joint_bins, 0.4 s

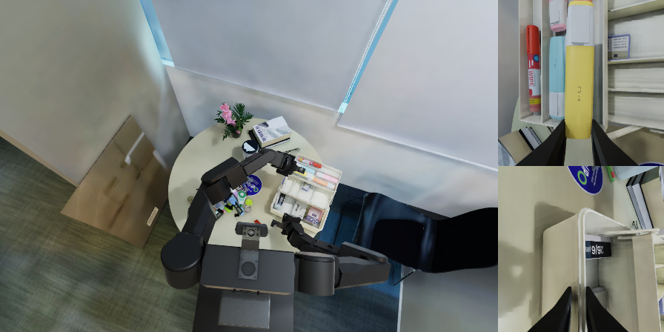R joints -16 50 76 -112 15 -16 43, 312 -165 80, 76 25 -60, 65 -26 71, 13. L joints 64 6 -66 52 15 -54 -34, 516 -183 200, 20 -53 -83, -85 32 -41, 22. Camera -102 0 1388, 46 3 -89, 8 -100 1

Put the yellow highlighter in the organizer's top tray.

128 128 128 128 128 128 128 32 135 141 125 103 130 114 116 0
